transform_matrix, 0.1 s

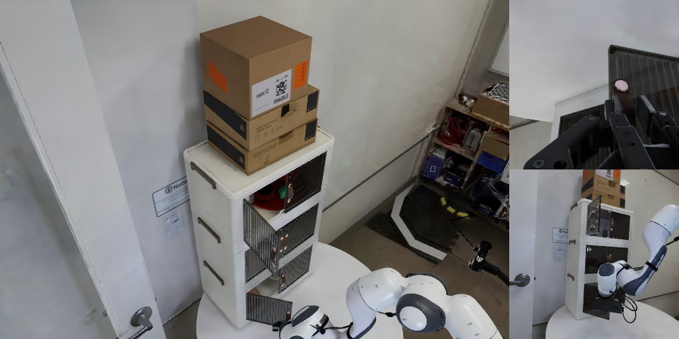R 698 70 148, 47 -48 -74, 71 71 -1, 21. Camera 205 764 1664, 54 -55 -64, -71 -70 0
matrix: -0.526 0.707 0.473 0.698 0.518 0.707 -0.481 0.070 -0.675 -0.008 -0.738 0.148; gripper: 0.021

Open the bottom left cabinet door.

matrix: -0.426 0.813 0.397 0.679 0.589 0.582 -0.560 0.138 -0.687 -0.004 -0.727 0.155; gripper: 0.000
